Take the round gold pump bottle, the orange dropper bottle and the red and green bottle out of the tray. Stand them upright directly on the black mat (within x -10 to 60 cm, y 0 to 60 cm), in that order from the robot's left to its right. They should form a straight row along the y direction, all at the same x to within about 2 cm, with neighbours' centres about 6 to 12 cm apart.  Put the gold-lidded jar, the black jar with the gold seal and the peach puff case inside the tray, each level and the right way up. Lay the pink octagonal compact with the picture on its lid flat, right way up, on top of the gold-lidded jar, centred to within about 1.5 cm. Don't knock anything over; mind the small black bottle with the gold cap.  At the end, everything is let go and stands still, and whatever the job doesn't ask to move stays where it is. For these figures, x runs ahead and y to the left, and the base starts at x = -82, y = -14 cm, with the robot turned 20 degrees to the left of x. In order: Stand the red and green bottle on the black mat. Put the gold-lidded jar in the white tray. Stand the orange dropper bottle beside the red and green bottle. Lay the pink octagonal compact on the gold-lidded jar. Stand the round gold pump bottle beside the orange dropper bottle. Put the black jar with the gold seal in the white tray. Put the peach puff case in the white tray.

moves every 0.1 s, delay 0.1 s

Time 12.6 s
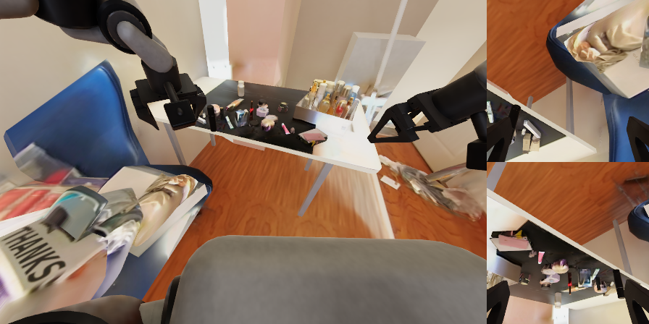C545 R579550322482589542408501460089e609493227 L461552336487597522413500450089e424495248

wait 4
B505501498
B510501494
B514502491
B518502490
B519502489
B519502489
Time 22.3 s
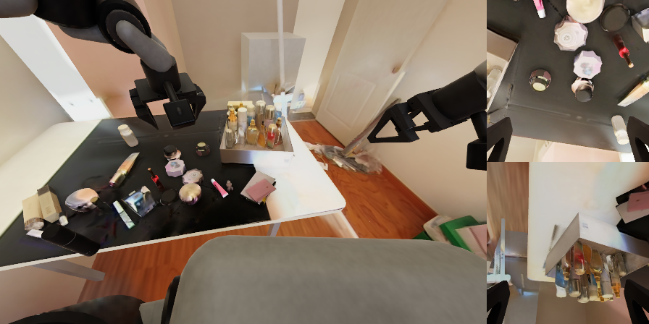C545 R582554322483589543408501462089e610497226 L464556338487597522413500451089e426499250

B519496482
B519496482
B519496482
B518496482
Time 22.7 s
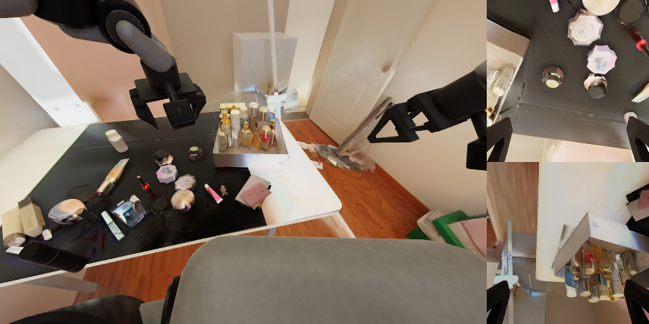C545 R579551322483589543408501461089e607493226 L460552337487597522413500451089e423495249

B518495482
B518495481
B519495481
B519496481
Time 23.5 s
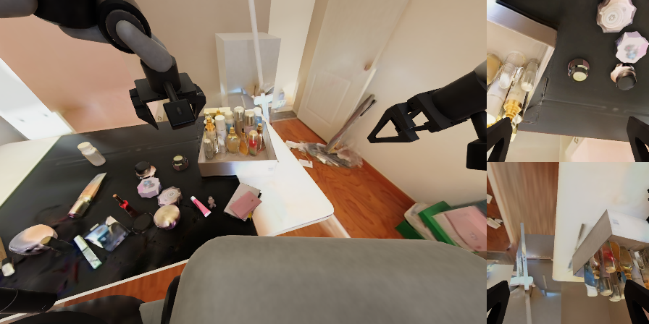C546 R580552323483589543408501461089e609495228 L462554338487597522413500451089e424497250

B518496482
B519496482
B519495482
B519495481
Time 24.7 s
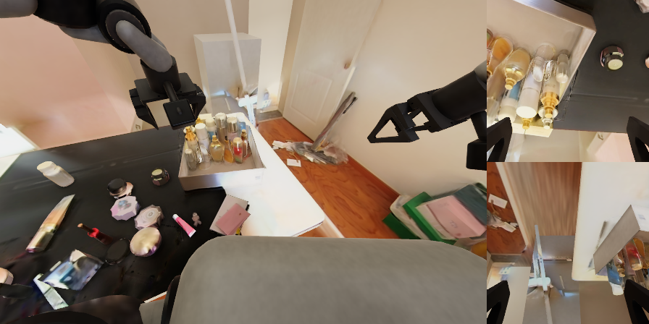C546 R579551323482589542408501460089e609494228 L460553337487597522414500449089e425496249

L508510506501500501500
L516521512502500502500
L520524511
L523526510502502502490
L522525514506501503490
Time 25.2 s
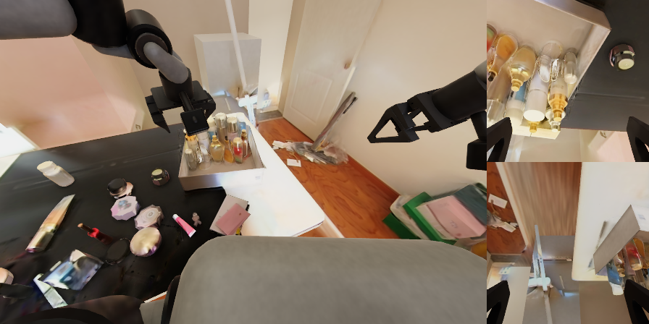C546 R579551323482589542408501460089e609494228 L465558341484595526414500449087e425496254

L525529514506502504495
L519520507503502503500
L521515509504501503491
L525514516508501504491
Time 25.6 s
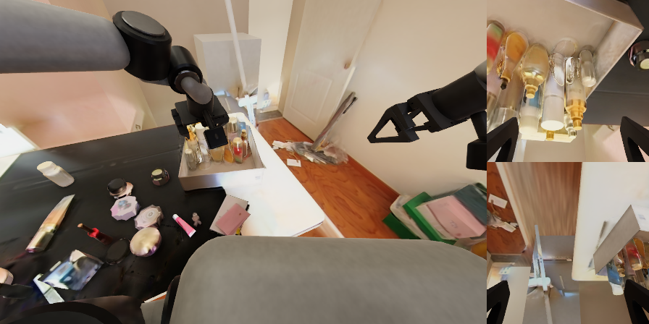C546 R579551323482589542408501460089e609494228 L472567347480592533414499449077e427498262

L533519517508502505495
L526515508504502503500
L523513510505502503490
L523515516507501505490
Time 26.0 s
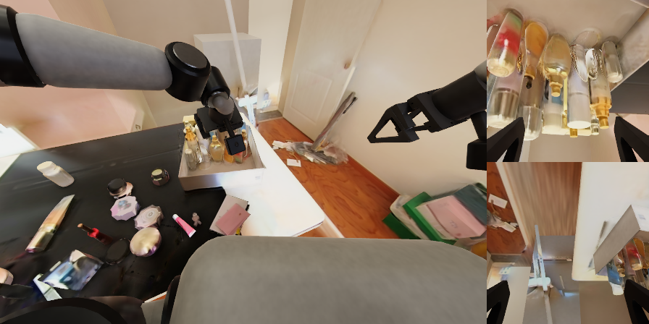C546 R579551323482589542408501460089e609494228 L482572353475587543414501450068e431499272

L530521517507502505495
L521515511504501504500
L517514511504501503493
L515515515506500504492
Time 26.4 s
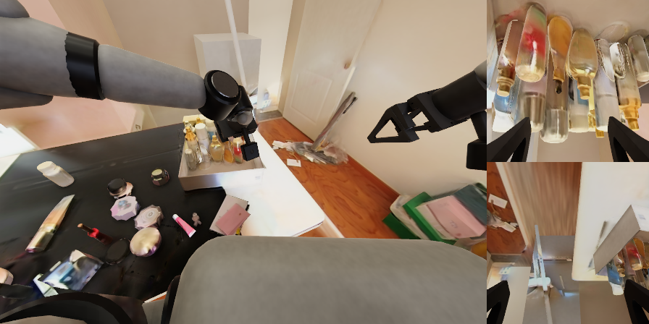C546 R579551323482589542408501460089e609494228 L491577359472581552412501452058e437503282

L517519513505500503495
L516516508503500503500
L511511507502500502500
L507509507502500502500
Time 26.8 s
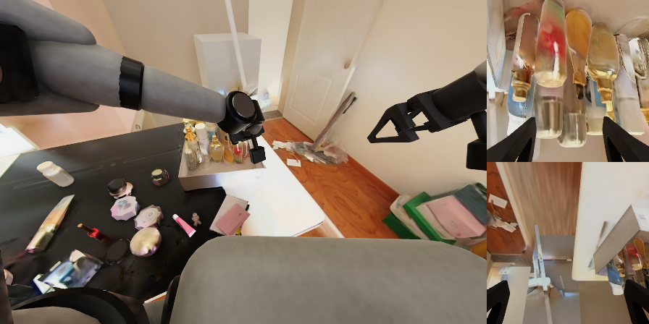C546 R579551323482589542408501460089e609494228 L497582364469576557412501452051e442506290

L504509506
L503509505
L503507503500500501500
L502506503
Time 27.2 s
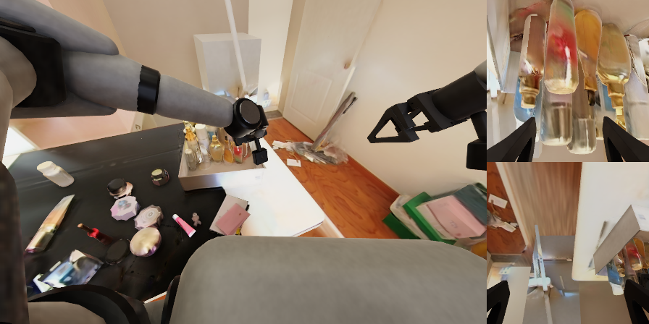C546 R579551323482589542408501460089e609494228 L499585366468574559412501452051e445509293

L502506503501500501500
L501507504
L502506503
L501504501
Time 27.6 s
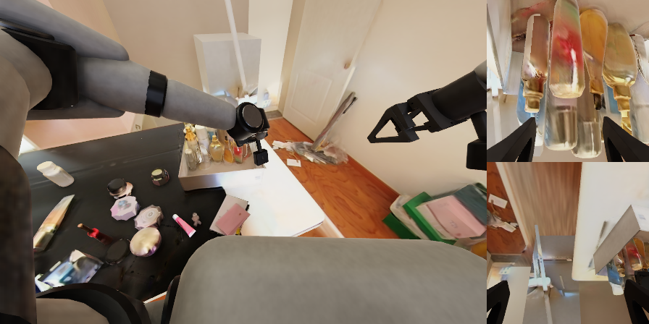C546 R579551323482589542408501460089e609494228 L500587368468573560412500452051e446510294

L501502500
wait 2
L497509506
L494517511500500499500
L490524515
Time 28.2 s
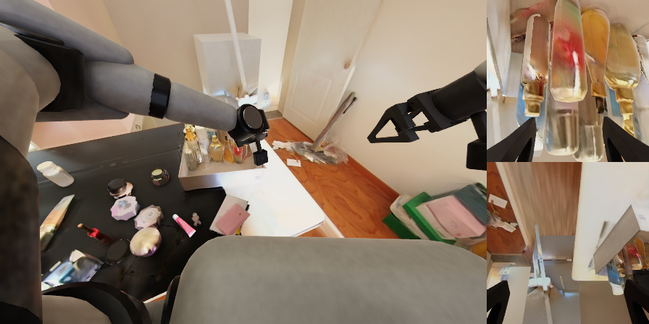C546 R579551323482589542408501460089e609494228 L498590370467573560413501451051e447512296

L490525516
L493521513
L496517509
L500510505
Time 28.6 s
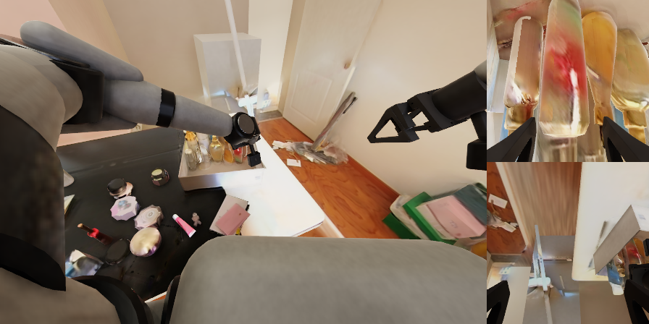C546 R579551323482589542408501460089e609494228 L495597376467573559413501451051e447517298

L500505502
L501501500500501500495
L501500500500501500495
L501500500500501500490
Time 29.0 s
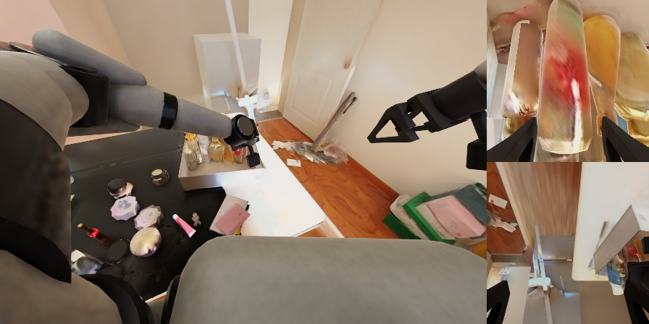C546 R579551323482589542408501460089e609494228 L494599377467574559413501451048e447518299

L501500500500501500490
L501500500500501500490
L501501500500500500490
L501500500500500500490
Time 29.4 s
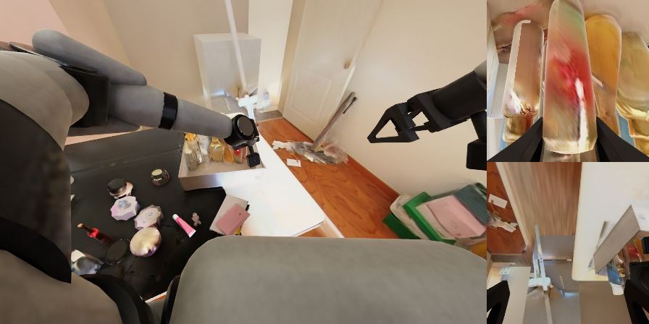C546 R579551323482589542408501460089e609494228 L495599377468573560412501452036e447518299

L501500500500500500495
L501501499500501500495
L503493499500501500495
L506485499500500500505
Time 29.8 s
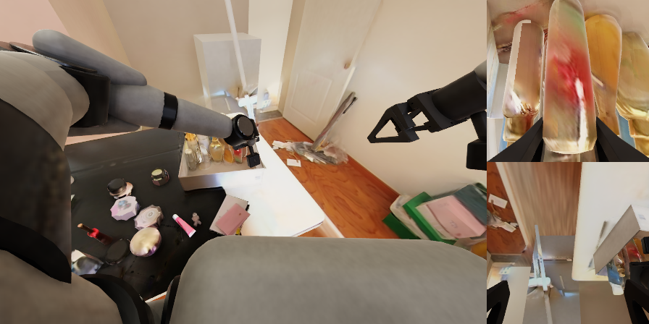C546 R579551323482589542408501460089e609494228 L495599377468573560412501452036e447517298

L506475499
L506465500
L503462501
L500467499
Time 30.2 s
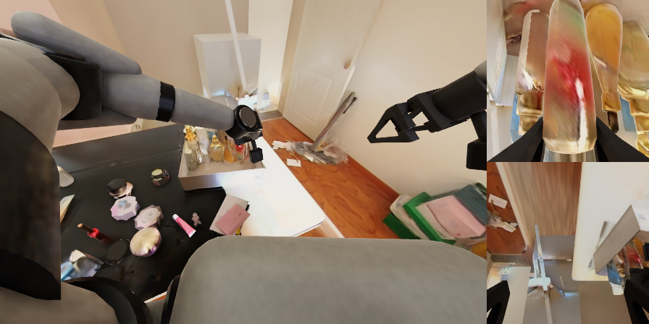C546 R579551323482589542408501460089e609494228 L497590376468574560412501452036e447514297

L500481499
L500490500
L500496500
L500496500
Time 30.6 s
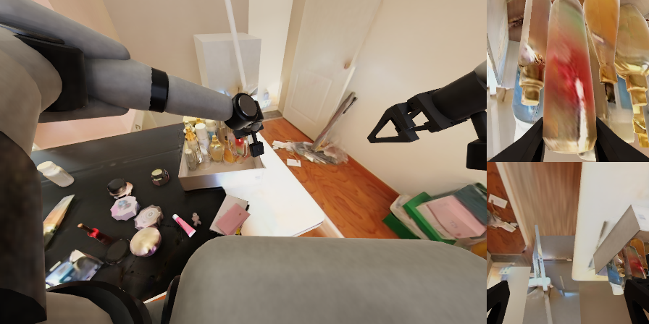C546 R579551323482589542408501460089e609494228 L496586376468574560412501452036e446511296

L500496500
L500496499
L500496500
L500496500
L500496500
L500496500
L501496500
L501496500
L501497500
L501498500
L501498500
L501498500
L501498500
L500498500
hold
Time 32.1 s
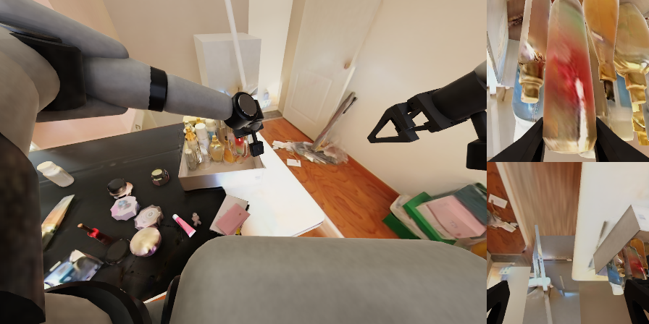C546 R579551323482589542408501460089e609494228 L497585376468574560412501452036e446510295

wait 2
L501491486
L503482472
L494479469
L482481474
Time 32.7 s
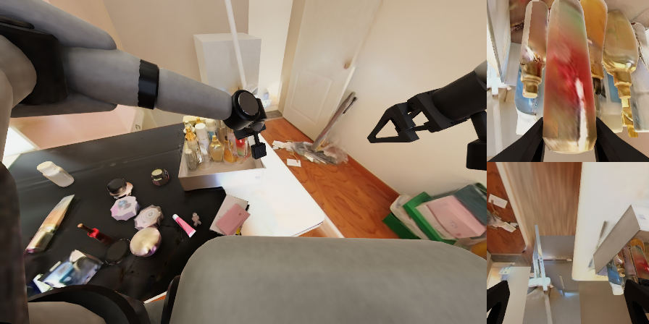C546 R580555322482589542408501461089e609498227 L499585368469574560411501454036e444511291

L477487481
L474488486
L470487489
L463487489
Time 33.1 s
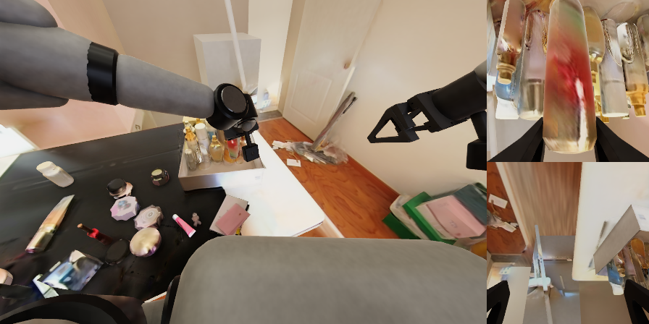C546 R580555322482589542408501461089e609498227 L489579360468574560412500453036e437506281

L474492494
L475493496
L472493496
L461490496
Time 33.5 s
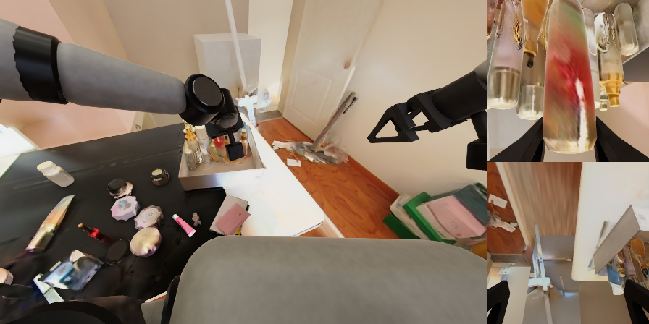C546 R580555322482589542408501461089e609498227 L479576358468574560412500453036e432503272

L471494498
L473495500
L470495501
L459493502
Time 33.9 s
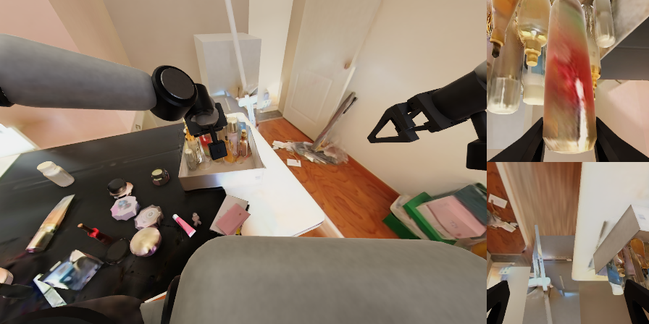C546 R580555322482589542408501461089e609498227 L467574356469575559411500454036e428502263

L467494503
L470496503
L468498504
L458496505
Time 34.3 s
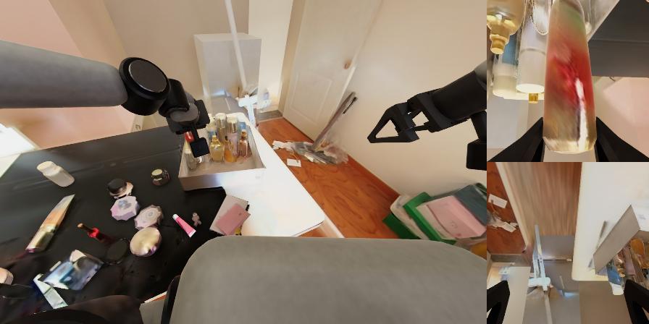C546 R580555322482589542408501461089e609498227 L457573357469574559412500453036e426502257

L468497503
L472500505
L469503508
L459503509
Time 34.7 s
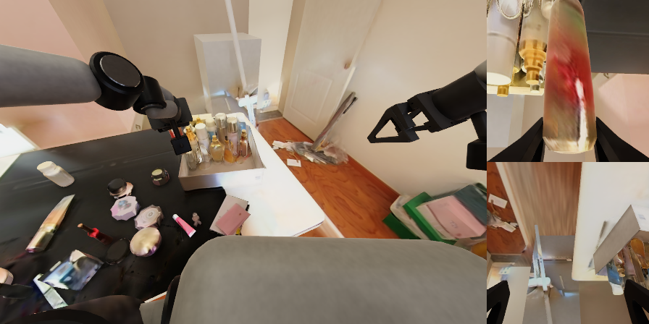C546 R580555322482589542408501461089e609498227 L443572360469574560412501453036e424503253

L470504505
L474508507
L471511511
L463513514
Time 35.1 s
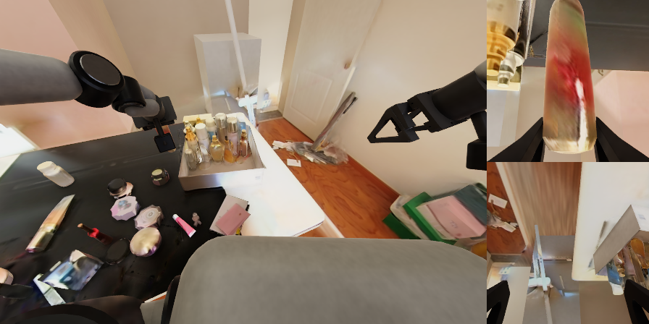C546 R580555322482589542408501461089e609498227 L433573362468573560412501453036e424504253

L476512508
L482515510
L480520514
L472521518
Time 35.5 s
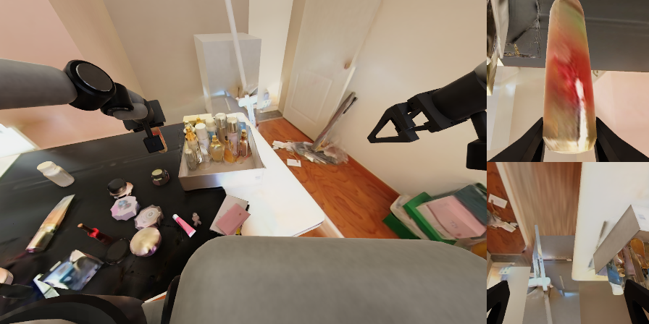C546 R580555322482589542408501461089e609498227 L422578368468573560412501452036e423506257

L480518510
L486521511
L486525515
L481529518
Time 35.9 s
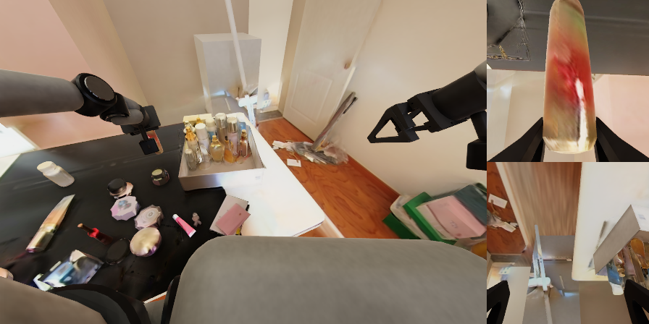C546 R580555322482589542408501461089e609498227 L415584372468574560412501452036e423509263

L487526508
L493528507
L496531508
L495529508
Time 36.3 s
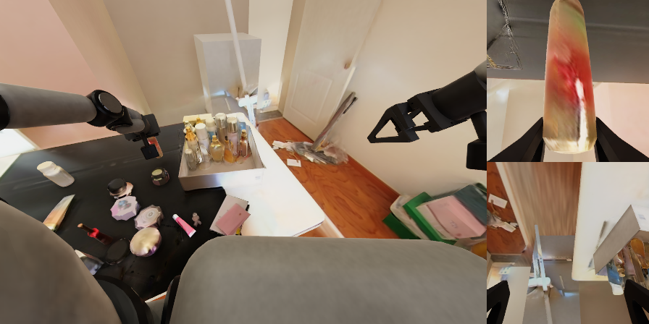C546 R580555322482589542408501460089e609498227 L410594376468574560412501452036e423514270

L498528501
L499521501
L499511502
L499507500
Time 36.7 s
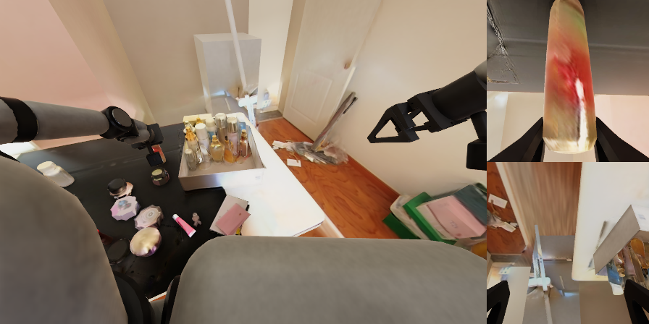C546 R580555322482589542408501460089e609498227 L410604377468574559412501452036e423518274

L499504500500500501516
L498503500501500501516
L499504499500500501512
L500504499
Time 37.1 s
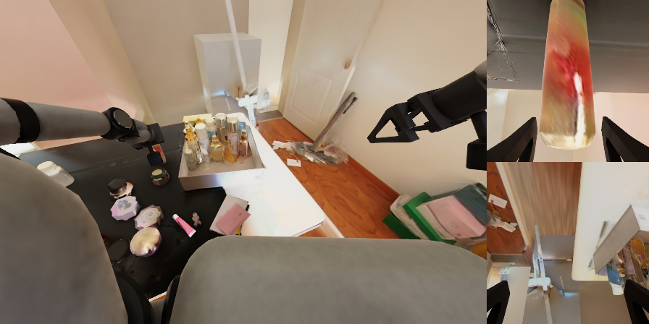C546 R580555322482589542408501460089e609498227 L409603378467573560413501452051e423519274

L500504498
L501505498
L500505498
L501493495
L504482491
L505476489
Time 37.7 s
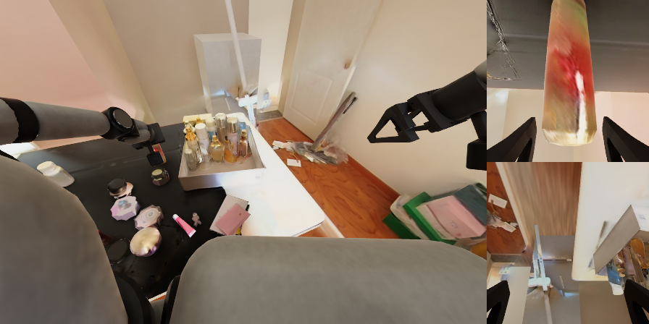C546 R580555322482589542408501460089e609498227 L410602377468573560412501452051e423518273

L502476489
L501489491
L499499495
L499505496
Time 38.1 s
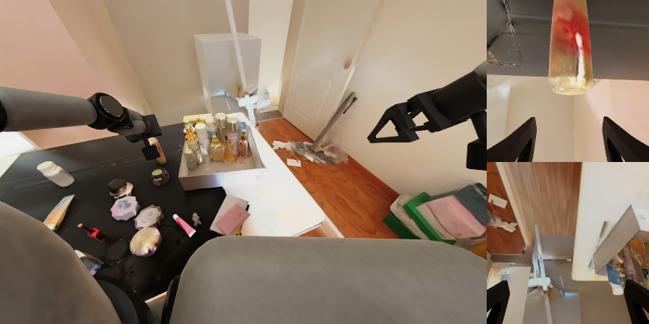C546 R580555322482589542408501460089e609498227 L411593375468572561412501452051e423513268

L500506496
L499506496
L499506496
L500506496
L500506496
L499506496
L499506497
L499506497
L499506497
L500505497
L500505497
L500504497
L499505497
L499505497
L500502498
hold
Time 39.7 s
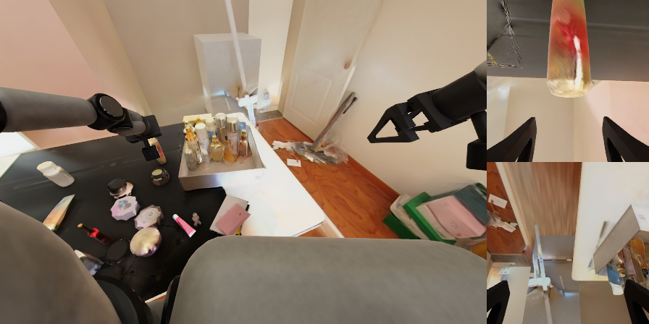C546 R580555322482589542408501461089e609498227 L411594374467573561412501452051e422513266

hold
L500502499
L500502499
hold
L503500488
L508499477499500499500
L509499467497501498505
L507495468496501497505
L507498466494501497500
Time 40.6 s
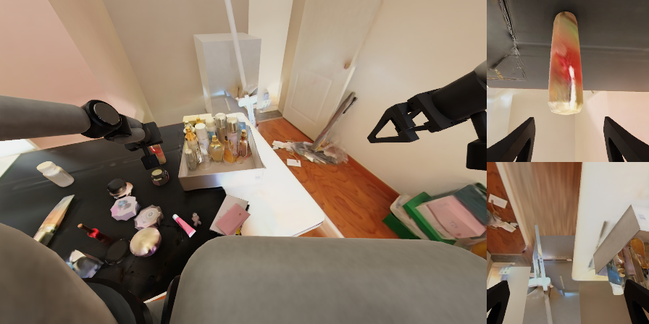C546 R580555322482589542408501461089e609498227 L415595364470576558412501453054e421511261

L509502465493501496506
L510502465492502495506
L509502465492502495500
L505499480496501497500
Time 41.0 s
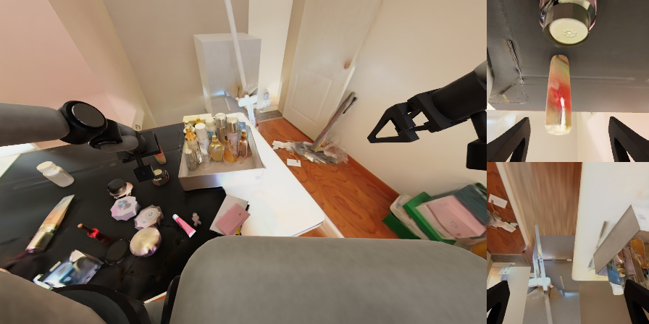C546 R580555322482589542408501461089e609498227 L419597348477585548410500456061e421508251

L506500479495501497507
L509502472492503496507
L511504464490503495500
L504501479495501497500
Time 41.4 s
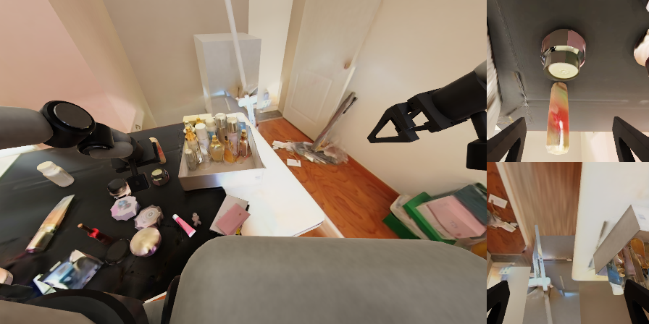C546 R580555322482589542408501461089e609498227 L422599339482590540409500459067e421507246

L505502480495501497507
L507504472492502496507
L509507463489503495500
L503503479494501498500
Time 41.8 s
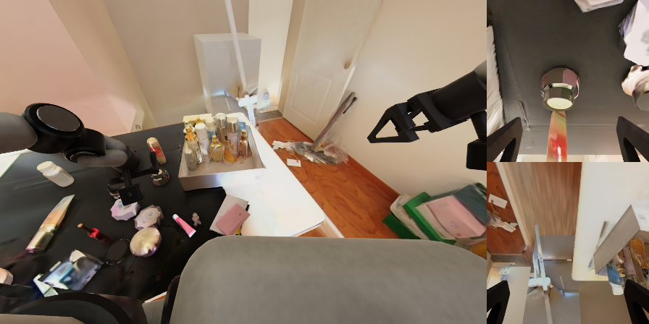C546 R580555322482589542408501461089e609498227 L425602326489595528408500462074e421507241

L505503480495501498507
L508505472492502496507
L510508464490503495500
L504504479495501498500
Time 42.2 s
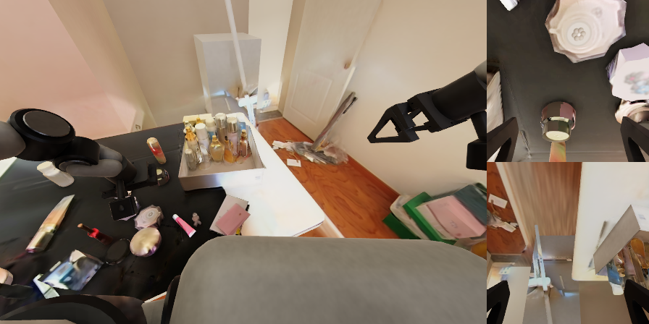C546 R580555322482589542408501461089e609498227 L427604315493598518407500464080e421507237

L506504479495501498506
L507505473493502497506
L510509464491503496500
L505504479495501498500
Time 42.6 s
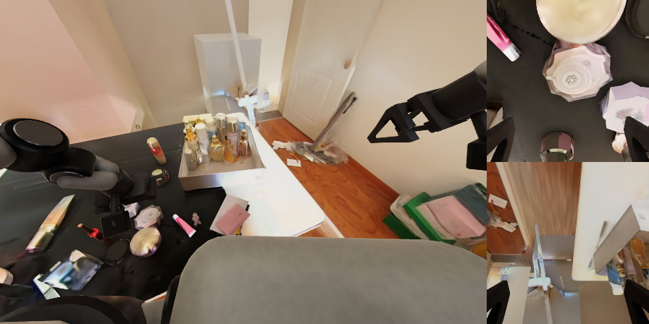C546 R580555322482589542408501461089e609498227 L430607304498600508406501466085e421508234

L504504483496501499500
L504505481497501499500
L506506479496501498500
L504505482497501499500
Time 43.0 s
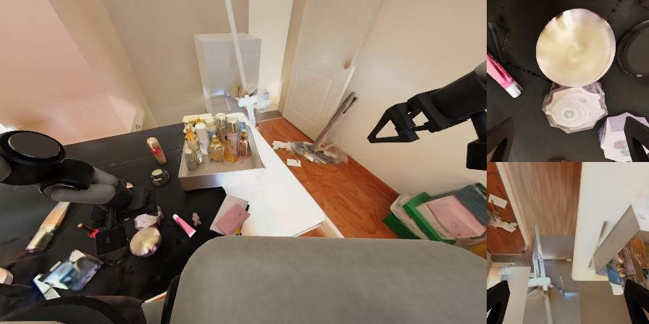C546 R580555322482589542408501460089e609498227 L431610297500600503406500467085e421508231

L503503488498501500500
L503502491
L501502494
L501503494
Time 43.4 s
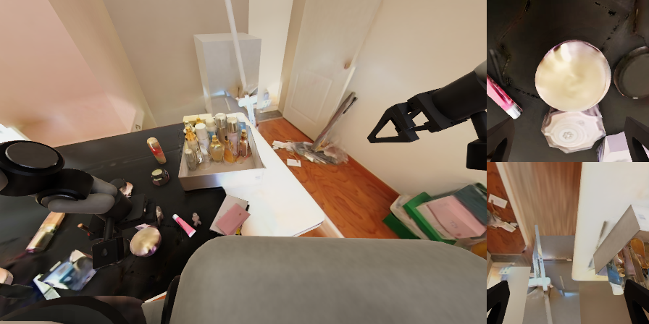C546 R580555322482589542408501461089e609498227 L433611292500600500405500468085e422509229

L500503494
L501502497
L501502497
L501502497
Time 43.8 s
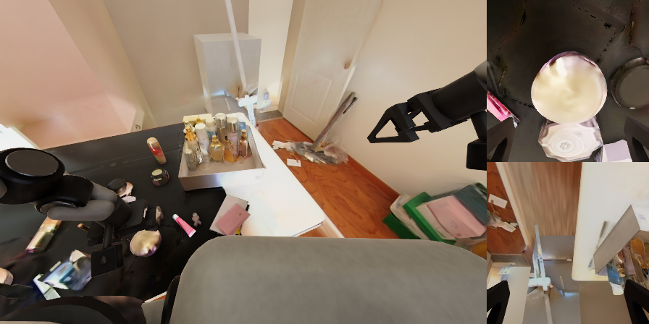C546 R580555322482589542408501461089e609498227 L433613289499600499405499468085e422509227

L501501497
hold
hold
L500499503
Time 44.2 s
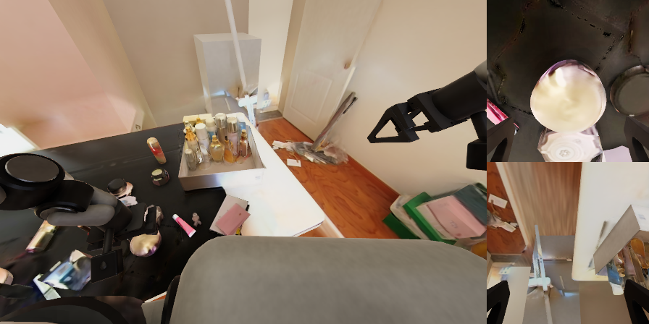C546 R580555322482589542408501461089e609498227 L433614288499600499405499468085e422509226

L500499503
hold
hold
L501511500500502499500
L501523499500504499500
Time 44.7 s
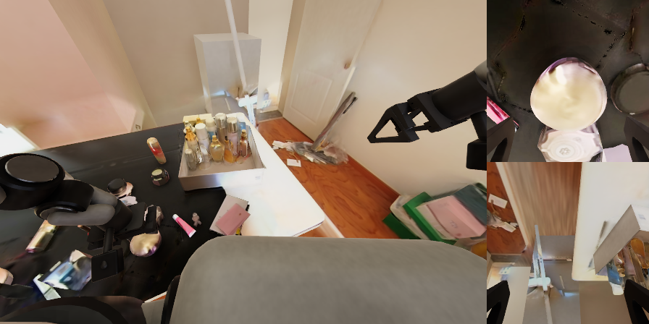C546 R580555322482589542408501460089e609498227 L433614289500600501405500469085e422509228

L501526498499503500500
L498522497
L499512499
L498506498
